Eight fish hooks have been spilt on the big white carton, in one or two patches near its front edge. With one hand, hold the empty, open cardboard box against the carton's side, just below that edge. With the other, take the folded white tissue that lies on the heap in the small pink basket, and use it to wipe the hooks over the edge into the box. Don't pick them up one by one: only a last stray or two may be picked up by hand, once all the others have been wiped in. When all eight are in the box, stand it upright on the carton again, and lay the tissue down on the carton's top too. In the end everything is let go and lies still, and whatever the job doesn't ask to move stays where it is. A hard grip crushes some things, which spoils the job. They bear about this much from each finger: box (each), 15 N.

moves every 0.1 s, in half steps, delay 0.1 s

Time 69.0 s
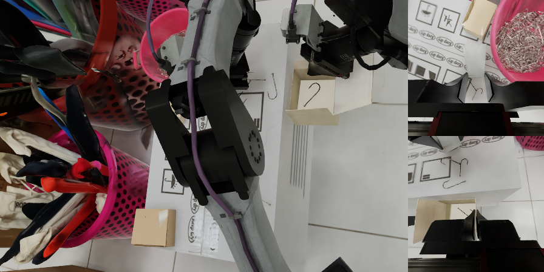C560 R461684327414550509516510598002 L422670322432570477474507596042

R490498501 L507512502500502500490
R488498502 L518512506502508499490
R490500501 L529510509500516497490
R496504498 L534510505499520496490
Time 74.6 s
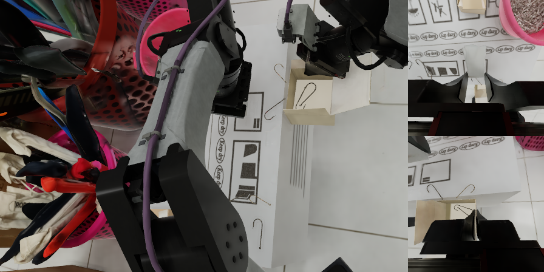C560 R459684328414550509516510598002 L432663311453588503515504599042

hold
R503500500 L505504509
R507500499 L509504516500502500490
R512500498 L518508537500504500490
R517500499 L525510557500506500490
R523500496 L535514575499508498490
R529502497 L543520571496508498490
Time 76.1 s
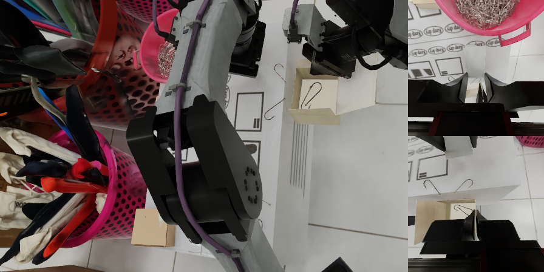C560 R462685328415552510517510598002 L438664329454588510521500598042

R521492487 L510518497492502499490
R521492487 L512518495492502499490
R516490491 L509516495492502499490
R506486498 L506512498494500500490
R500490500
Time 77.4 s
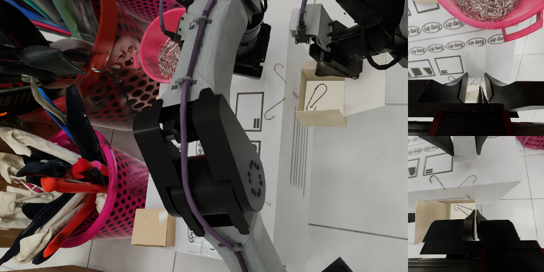C560 R465684326414550508515510598002 L439667329454589506522504598042

R505522525494502492500 L498510507
R502524524492500491500 L498510507
R503532516491498489500 L497510508
R501530510489498491500 L497510508
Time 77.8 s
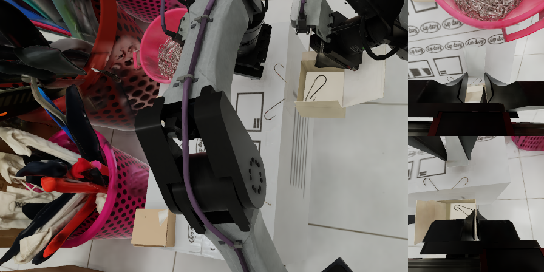C560 R465683331414550510517509598002 L439668329454589506522505598042

R498524507491498492500 L497510508
R491516508493498495500 L495508510
R488512508496498495500 L496508511
R489512509496498495500 L496506511
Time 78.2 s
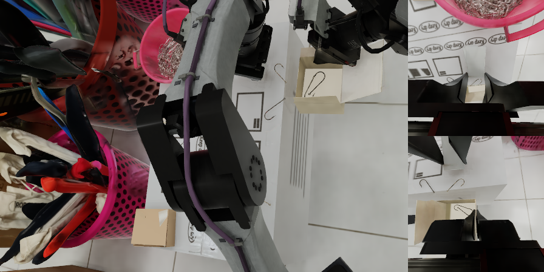C560 R464684333414550510516510598002 L439669329454589505522506597042

R491514508496498495500 L495506512
R489512509496498495500 L496506514
R492514506496498495500 L496506514
R494516505493500495500 L496508514
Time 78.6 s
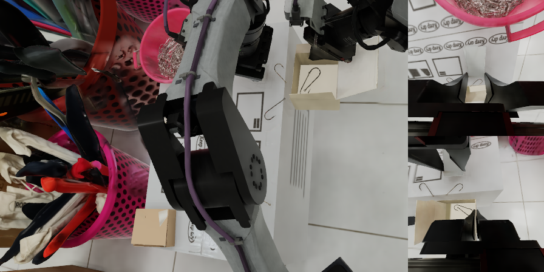C560 R462682335413548510516508598002 L439670329454589504522507597042

R494518502493500495500 L496508514
R496518501493500495500 L495506515
R496518501493500495500 L496506514
R497520500493500495500 L495506512
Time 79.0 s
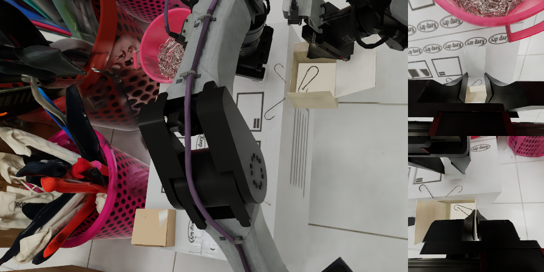C560 R462682335413548510516507598002 L439670329454589504522506597042

R497520500493500495500 L495504512
R497520500493500495500 L495504512
R497516500493500495500 L498504510
R499510498495500497500 L498504507
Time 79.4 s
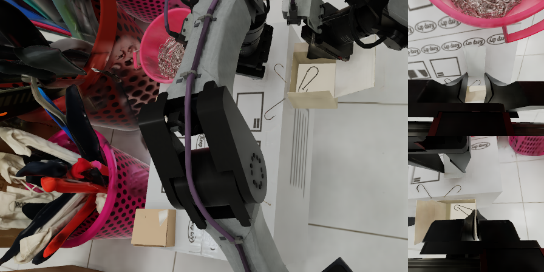C560 R461683335413549510516508598002 L439670330454589506522505598042

R500506497 L498504501
R502506496
R502504496
L502502496
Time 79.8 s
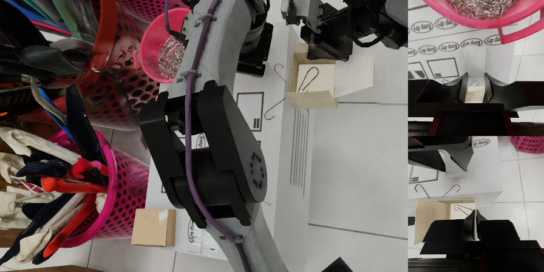C560 R461684335414550509516509598002 L439671331454589507522503598042

L500502494
L500502494
L499502496
L500502494
L500502494
L500502494
R496498501 L502508496
R491498502 L502514496
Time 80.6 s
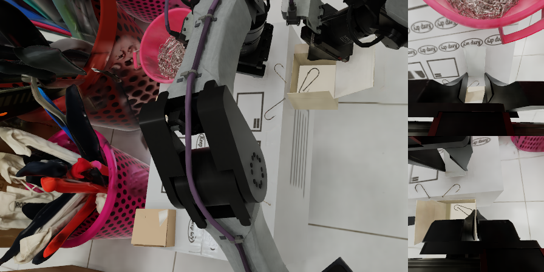C560 R461684335414550509516510598002 L439671331454589507522503598042

R490498503 L509512495
R490498503 L512510495
R496502501 L520506496
R497502500 L527504495502498499490
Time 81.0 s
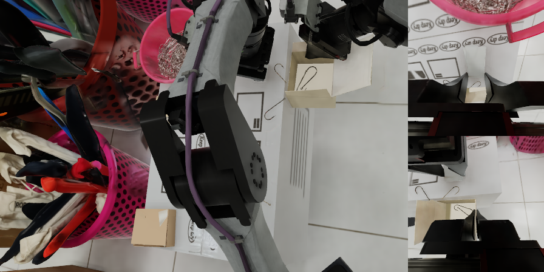C560 R460684336414549509516510598002 L439672330454589506522505598042

R497502500 L536504490502496499490
R497502500 L546504487500494497490
R496502501 L555506482499494493490
R497502500 L563506478499494490490
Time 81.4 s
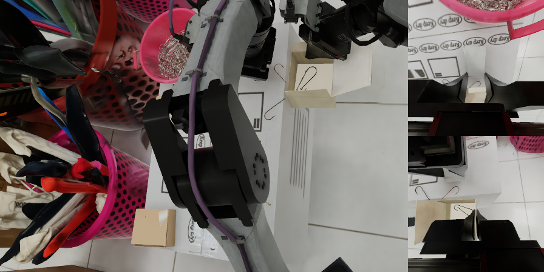C560 R460684336414550509516510598002 L440672330451587506519504598042

L572506473497494487490
L578506468496494483490
L571504469494496481490
L561502469494496481490
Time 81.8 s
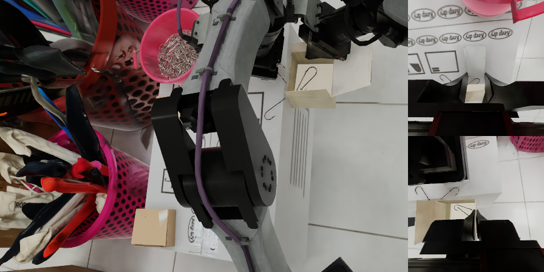C560 R460684336414550509516511598002 L443672330449586506516502599042

L549502468492496481490
L546500468491498484490
L544496465491500484490
L544494462491500484490
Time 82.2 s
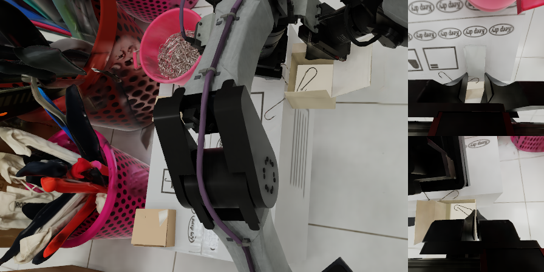C560 R460684336414550509516511598002 L445672329450587506514501599042

L537484458490500485490
L526476454491500487490
L511464454491500489490
L498452454492500494490
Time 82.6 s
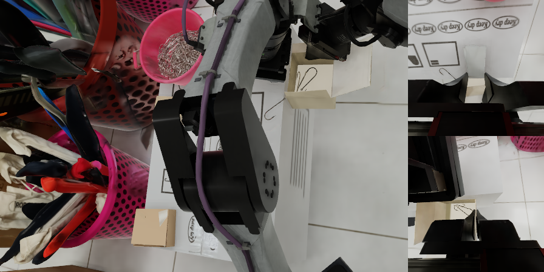C560 R460684336414550509516511598002 L447672327454589505515502599042

L476446460
L462440462500502503490
L456442467
L458446475502500506490
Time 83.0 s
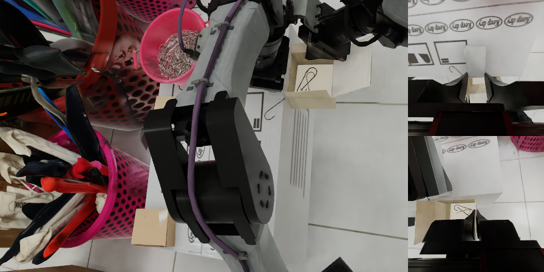C560 R460684336414550509516511598002 L446670321456590501515506599042

L474454488505502506490
L485460492504502505490
L488462495504502505490
L489460499507502505490
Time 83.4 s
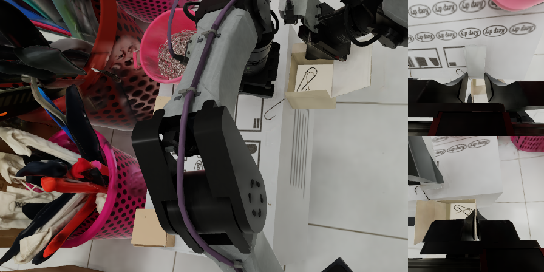C560 R460684336414550509516511598002 L443669319456590500515507599042

L489460499507502505490
L489460499507500505490
L489464499507500505490
L489476496
